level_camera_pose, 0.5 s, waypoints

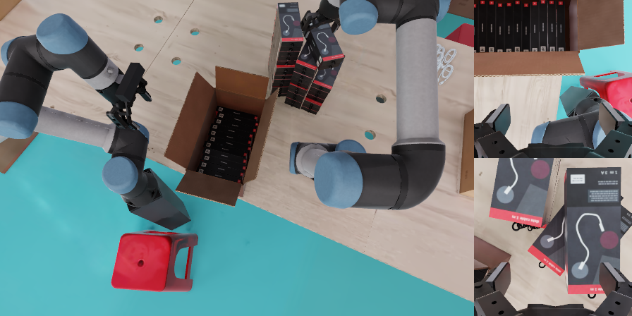R 256 687 678, -5 98 18, 97 1 22, 85. L -273 688 390, 25 97 -7, -27 0 -96, 85. Camera 1122, -1 94 35, 100 1 0
R564672420495598518597501522085 L432672347525597493473500404085

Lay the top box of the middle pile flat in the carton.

R575682432494597524597500522085 L432671348525597494473501404085
